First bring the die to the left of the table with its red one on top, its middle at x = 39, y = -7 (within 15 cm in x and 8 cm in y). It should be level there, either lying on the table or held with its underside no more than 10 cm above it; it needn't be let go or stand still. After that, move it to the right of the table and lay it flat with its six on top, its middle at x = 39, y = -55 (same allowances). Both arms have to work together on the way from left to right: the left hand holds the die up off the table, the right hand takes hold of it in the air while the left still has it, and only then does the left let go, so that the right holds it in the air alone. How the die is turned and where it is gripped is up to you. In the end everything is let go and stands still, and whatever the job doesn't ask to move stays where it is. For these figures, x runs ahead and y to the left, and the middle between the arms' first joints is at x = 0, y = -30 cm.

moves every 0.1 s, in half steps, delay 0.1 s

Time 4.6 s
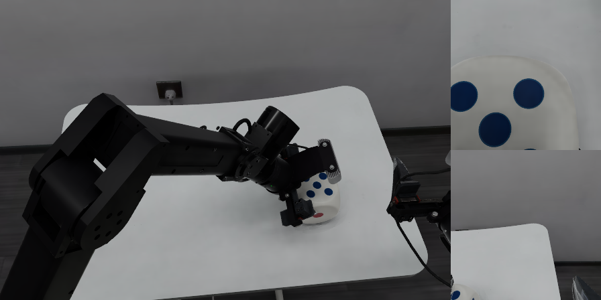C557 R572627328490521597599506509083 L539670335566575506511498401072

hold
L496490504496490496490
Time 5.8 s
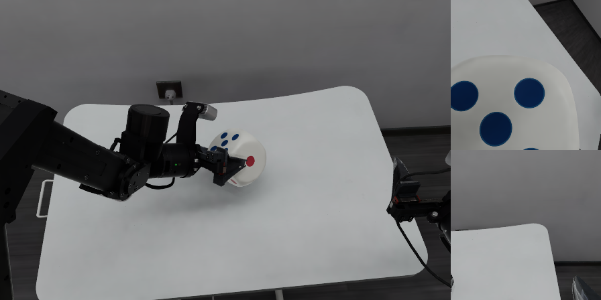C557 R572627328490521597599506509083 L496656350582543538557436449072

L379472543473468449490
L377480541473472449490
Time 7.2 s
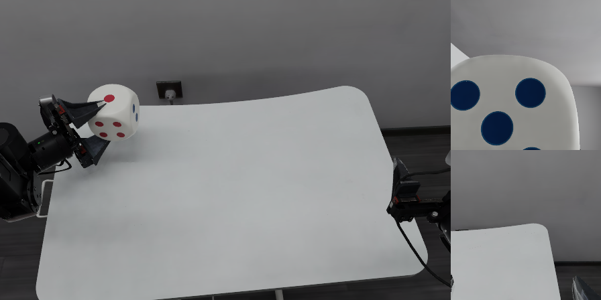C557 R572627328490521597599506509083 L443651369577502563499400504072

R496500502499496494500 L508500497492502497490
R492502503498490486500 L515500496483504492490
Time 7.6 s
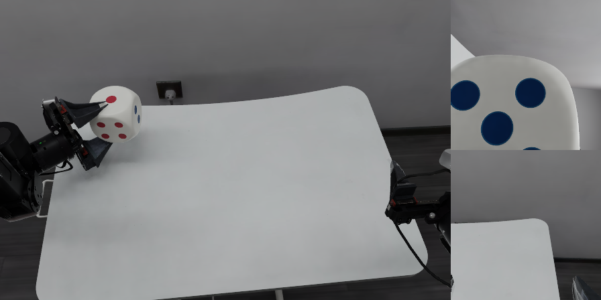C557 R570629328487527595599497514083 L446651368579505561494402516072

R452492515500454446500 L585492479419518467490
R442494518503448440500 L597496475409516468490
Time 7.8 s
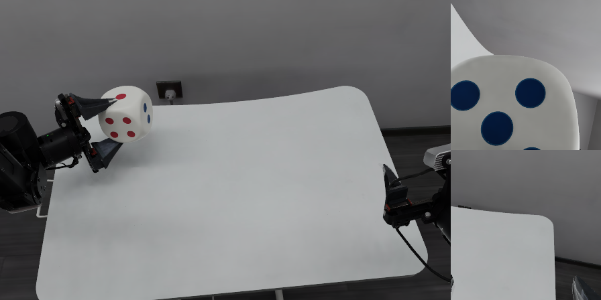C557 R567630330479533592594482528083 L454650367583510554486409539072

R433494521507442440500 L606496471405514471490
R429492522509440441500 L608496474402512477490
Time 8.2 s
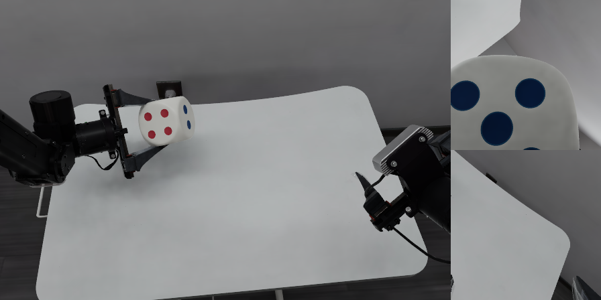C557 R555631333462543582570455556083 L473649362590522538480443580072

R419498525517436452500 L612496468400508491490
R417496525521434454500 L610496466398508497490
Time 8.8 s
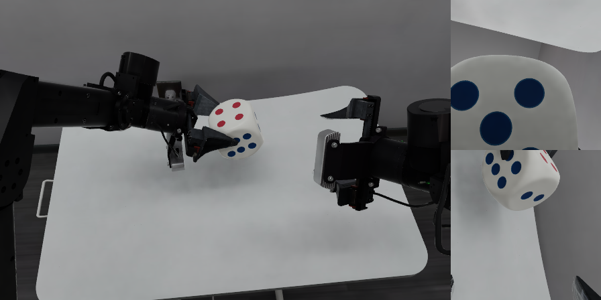C557 R532634341437555555495427568083 L506646355592540499486534593072

R461506508518452482500 L539506474434502515490
R476504501513466489500 L521504476453502511490
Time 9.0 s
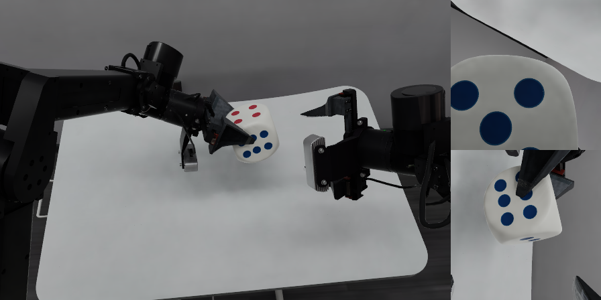C557 R528635342433556548480423561083 L511647353590543490484552584072

R488502497507482495500 L508500483473500505490
R494498497502492498500 L501498488486500500490
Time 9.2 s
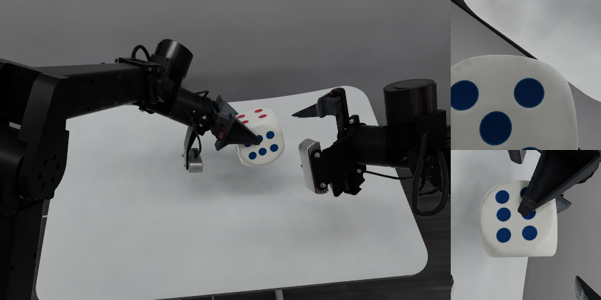C557 R527636342431557545474423558083 L512647353588545486483558579072

R496496496 L501498490492500499490
R496498496 L503498490494502499490
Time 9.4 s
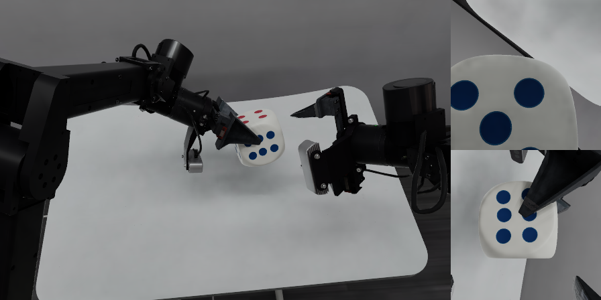C557 R527636342431557545473422557083 L512647353588545486482559579072

R496498496 L503496490
R496498496 L503496490
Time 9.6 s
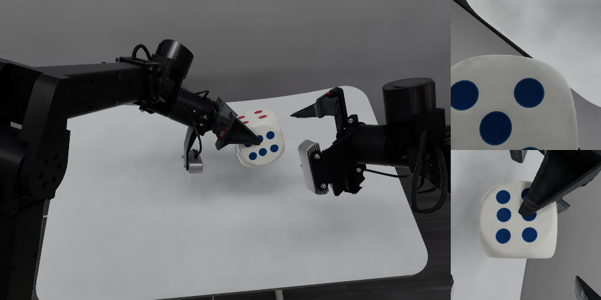C557 R527636342431557545473422557083 L512647352588545486482560578072

R498498498 L501496492
L500496496
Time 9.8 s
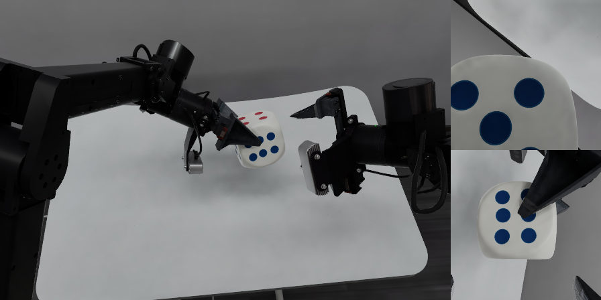C557 R527636342431557544473423557083 L512647352588545485482560578072

L502496498
L502496498
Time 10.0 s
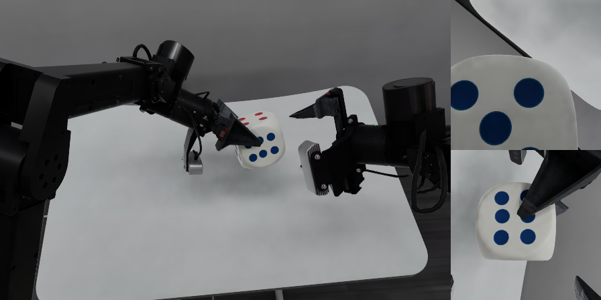C557 R527635342430557544473423557083 L512647352588544485483561577073

hold
hold
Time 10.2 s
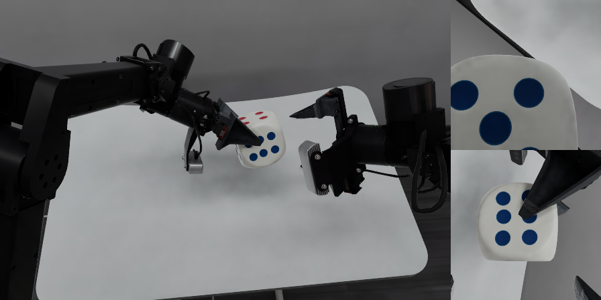C557 R527635342430557544473423557083 L512646351588544485483561577073

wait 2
R496504504500498502500
R489510507
R478518516502498504500
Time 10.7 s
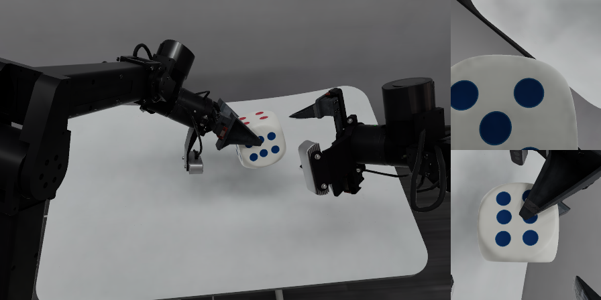C557 R527637342430557543473423558083 L512646351588544485483561577073

R469522523503498506500
R465522524503500506500
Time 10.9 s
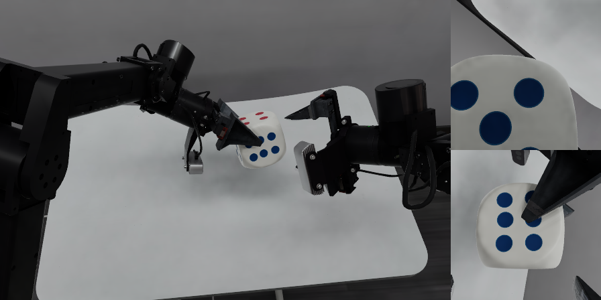C557 R524640344429556542473423558083 L512646351588544485483561577073

R463518526
R463518528
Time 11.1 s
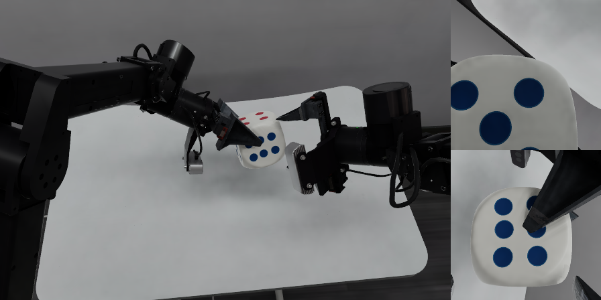C557 R521642345428555542474422557083 L512646351588544485483561577073

R465520528
R469520523
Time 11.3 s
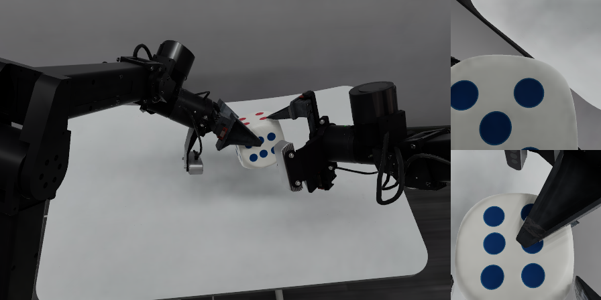C557 R517644348427554542474422557083 L512647351588544485483561577073

R474518521
R482512516
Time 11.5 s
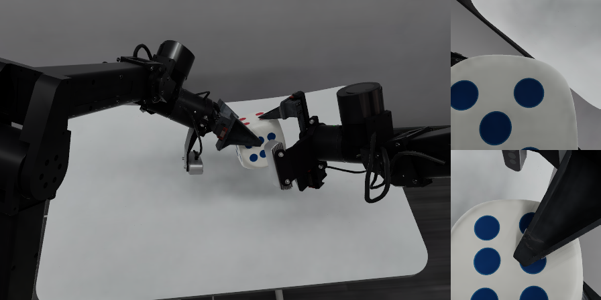C557 R514646350427554542474422557083 L512647351588544484483561577073

R489506511
R495502506
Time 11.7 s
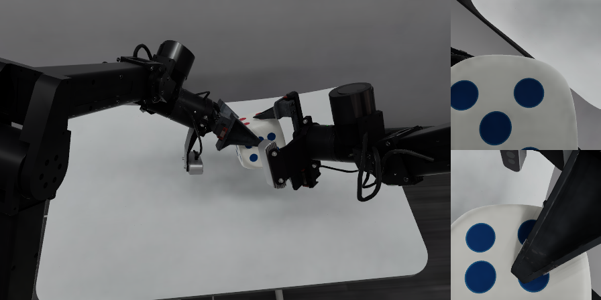C557 R513647351427554542474422557083 L512647351588544484483561577073

R502498504
R502496502500502500460
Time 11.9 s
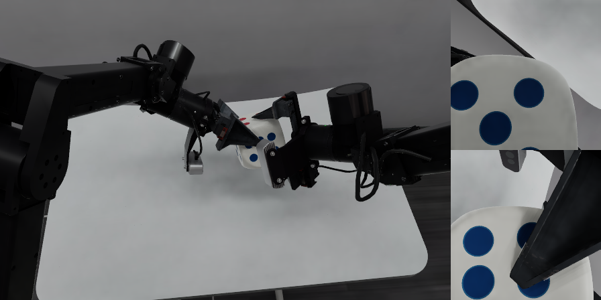C557 R513647351427554542474422557083 L512647351588544484483561577073

R502498502500502500460
R502498500500502500460
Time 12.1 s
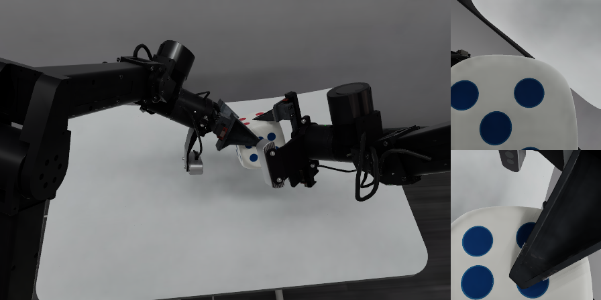C557 R513647351427554542474422557073 L512647351588544484483561577072

R502498500500502500460
R502498500500502500460
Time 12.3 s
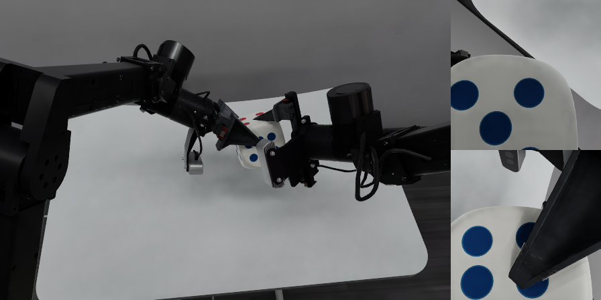C557 R513647351427554542474422557072 L512647351588544484483561577072

hold
L498500502500500500514
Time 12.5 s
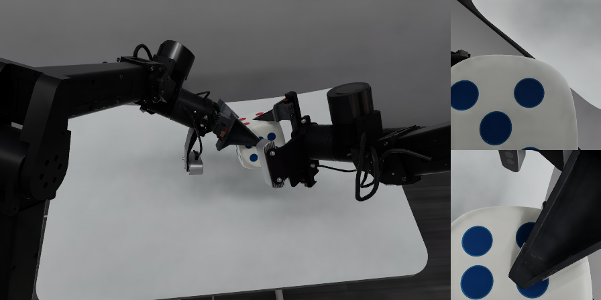C557 R513647351427554542474422557072 L512646351589544484483561577072

L498500502500500500511
L488496503500500500508
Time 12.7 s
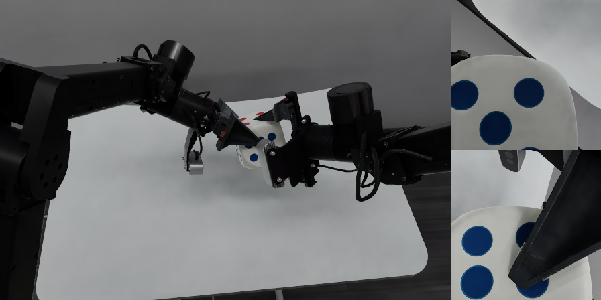C557 R513647351428555542474422557072 L512646351589543484484561578081

L477494504
R512500501492504497490 L447476508
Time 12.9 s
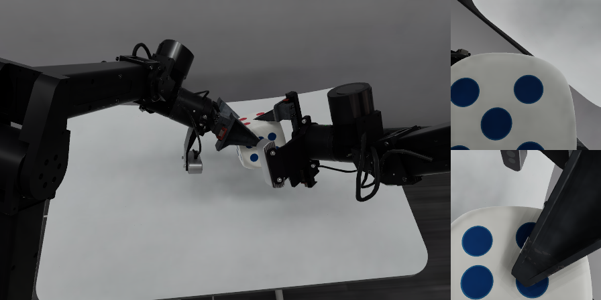C557 R513647351428555543475422557072 L511646351589543484484561578082

R522500500484508496490 L418462513
R560510505462518496490 L396440517
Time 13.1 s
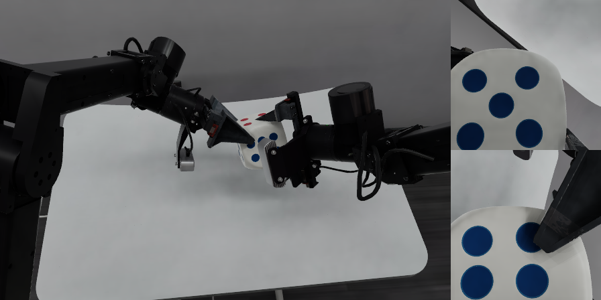C557 R515647351430558542475425561072 L504642353589543485484561578082

R592522506444526494490 L390430512
R620540505430532498490 L421442501
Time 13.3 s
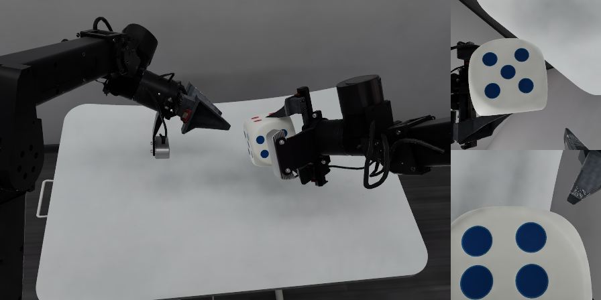C557 R521648353433563540478432570073 L495637356589543486483560578082

R627552500421534501490 L451462493
R623566499417538509490 L481486490
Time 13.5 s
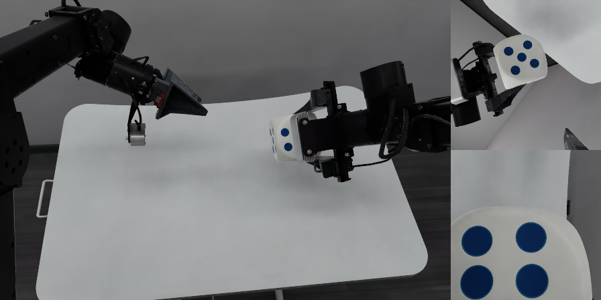C557 R537652355440573531491455589072 L488630357589543486484559579082

R611572496414542515490 L493500493
R571572492430534516490 L498508496
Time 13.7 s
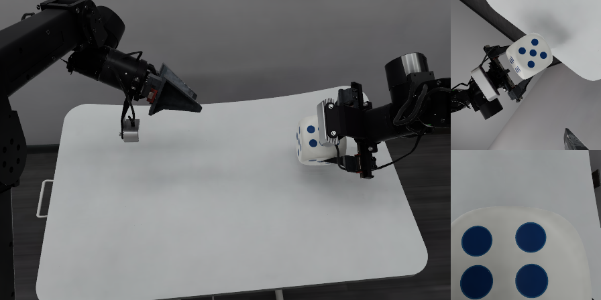C557 R546657356441578523502473596072 L487629357589543486484559579082

R534568488448526514490 L498508496
R502544486472512513490 L498506496
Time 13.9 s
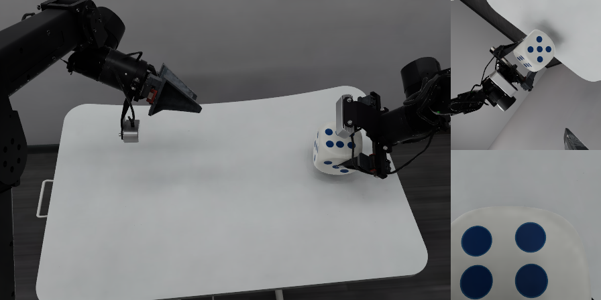C557 R554667356441580512516497599072 L487629356589543485484559579082

R495524491489504509490 L498506498
R492506497497500508490 L498506498
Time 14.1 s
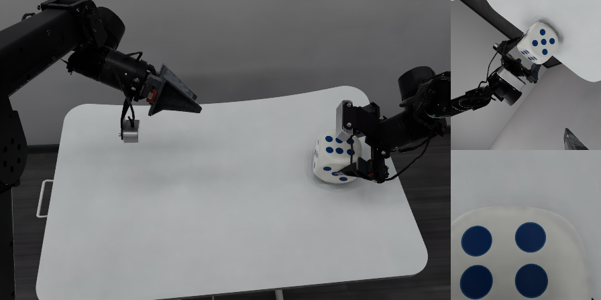C557 R554669356440579511518501598073 L487629356589543485484560579082

R492502495497500506490 L498504498
R493500493495500506490
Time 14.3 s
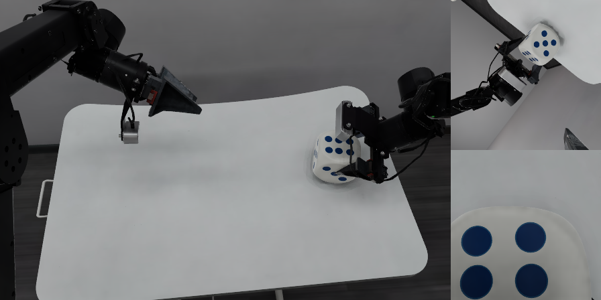C557 R554669356440579511519501598072 L487630356589543485484560578082

R493500493497498506490
R493500493497498506490
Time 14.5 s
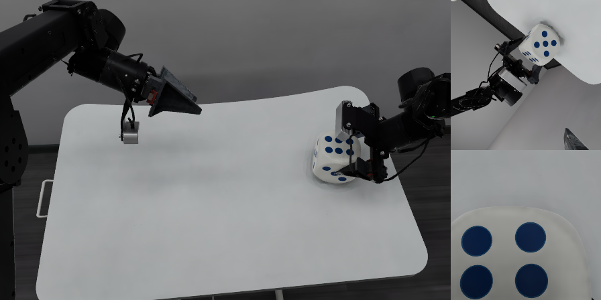C557 R554670356440579511519501598073 L487630356589543484484560578082

R493500493497498506490
R495500493
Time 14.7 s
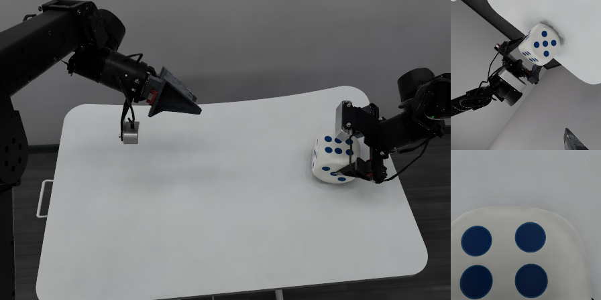C557 R554669356439579510519502598072 L487630356589543484484561578082

R498500496
hold
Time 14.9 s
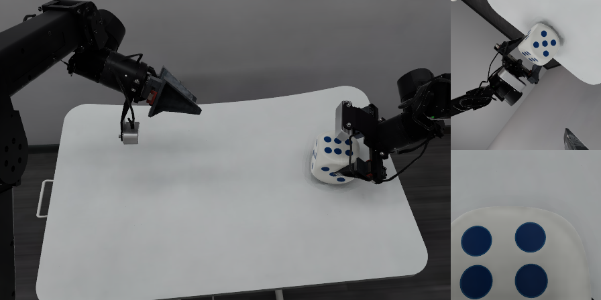C557 R553669355438578510519502598072 L487630356589543484484561578082

hold
hold
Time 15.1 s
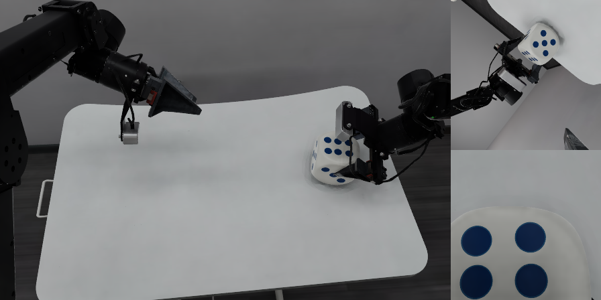C557 R553670355438578509519503598072 L487630356589543484484561578082

hold
R500510500514500498514
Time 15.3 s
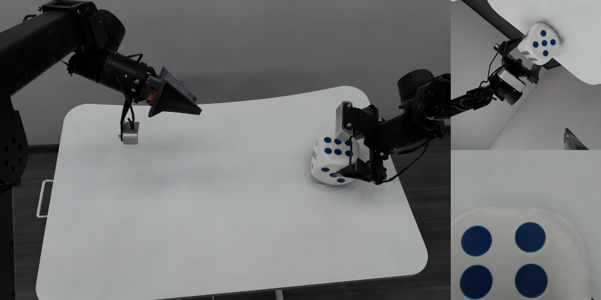C557 R553669355438578509519503598072 L487630356589543484484561578082

R500522500531500493512
R499522506539500492509
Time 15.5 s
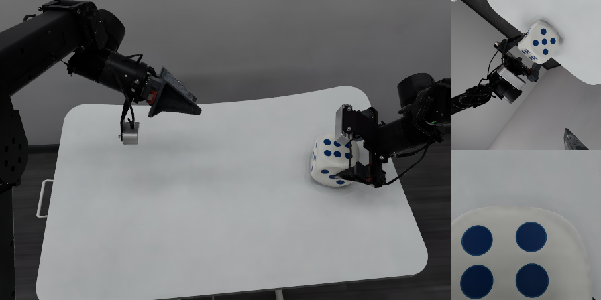C557 R553671354438577513519499598078 L487630356589543484484561578082

R503518512539500490500
R507510513501502494500
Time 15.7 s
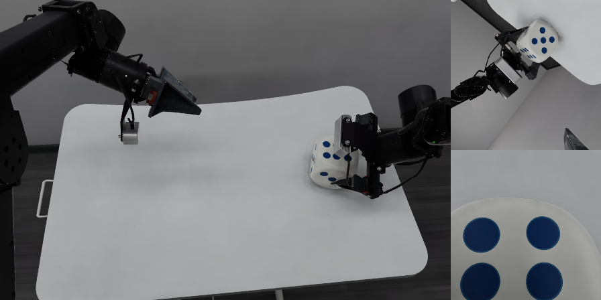C557 R552674353438575523518485597084 L487630356589543484484561578082

R509506513466502500500
R508502503464502500500
